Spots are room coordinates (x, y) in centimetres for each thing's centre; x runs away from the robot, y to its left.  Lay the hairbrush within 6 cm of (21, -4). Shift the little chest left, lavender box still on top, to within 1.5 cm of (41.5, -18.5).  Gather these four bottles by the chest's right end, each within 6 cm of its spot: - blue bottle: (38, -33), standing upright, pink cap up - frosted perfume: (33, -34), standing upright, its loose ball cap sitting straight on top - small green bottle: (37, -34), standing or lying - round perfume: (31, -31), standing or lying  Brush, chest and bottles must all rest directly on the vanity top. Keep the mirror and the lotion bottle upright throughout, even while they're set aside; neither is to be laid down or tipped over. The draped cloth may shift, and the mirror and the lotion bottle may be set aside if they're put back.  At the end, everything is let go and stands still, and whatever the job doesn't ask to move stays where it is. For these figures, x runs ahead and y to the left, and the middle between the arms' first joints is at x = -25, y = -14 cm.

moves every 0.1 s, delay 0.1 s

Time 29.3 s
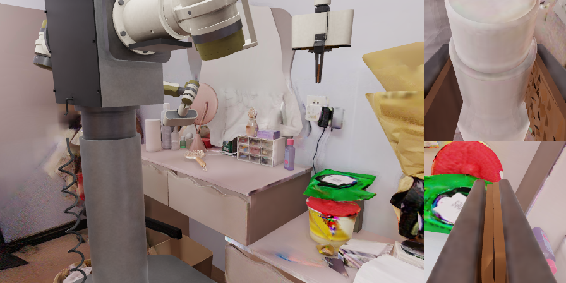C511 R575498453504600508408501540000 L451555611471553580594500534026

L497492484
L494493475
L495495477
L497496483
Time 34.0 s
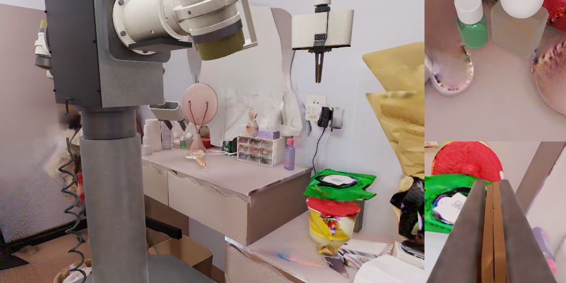C511 R575498453504600508408501540000 L461550599533570563588501452069

L508498517498510500500
L505499507499505500500
L499500504
hold
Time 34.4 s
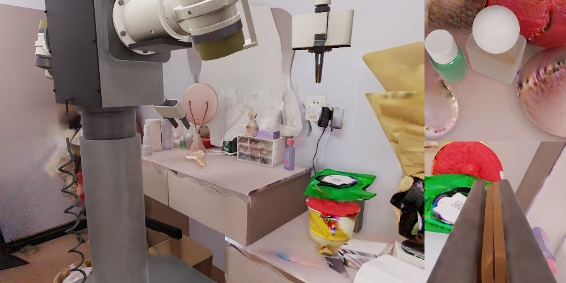C511 R575498453504600508408501540000 L462550603538572559584501445069

hold
hold
hold
L502507502501500499488
L504515504501500499488
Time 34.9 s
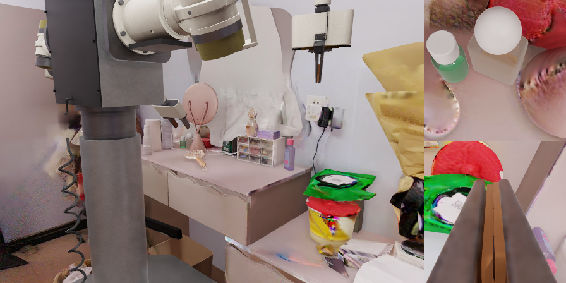C511 R575498453504600508408501540000 L463550605538570560584500446062

L506525507501499499495
L509531509502499498500
L507528506
L505522505
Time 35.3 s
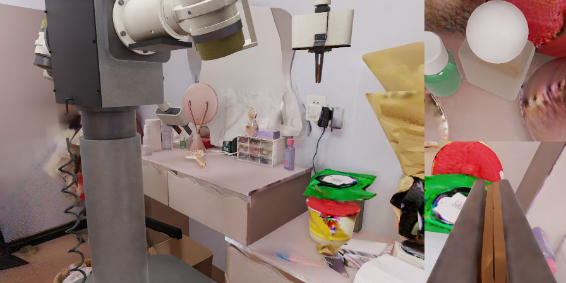C511 R575498453504600508408501540000 L466562608539569561584500446059

L503511503
L501503500
hold
hold
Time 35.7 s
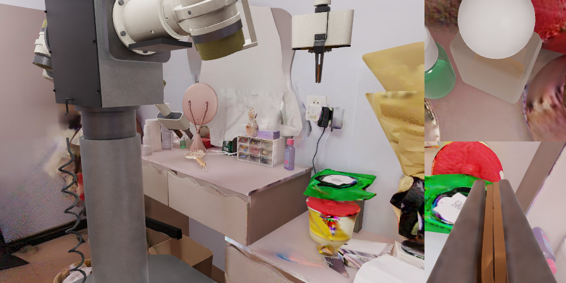C511 R575498453504600508408501540000 L467564609539568562585500447059

hold
L501503502501499500500
L503505505
L505506505
L504507507
L504508507
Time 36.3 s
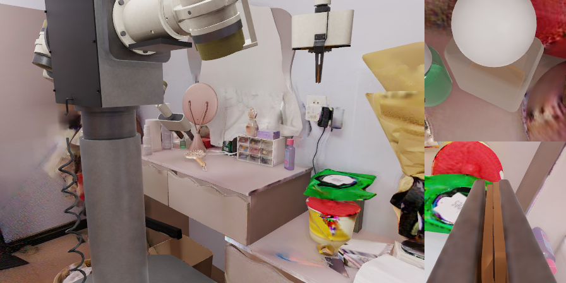C511 R575498453504600508408501540000 L468566611539568562585500447059

L505508507
L505507507
L505507507
L504507506
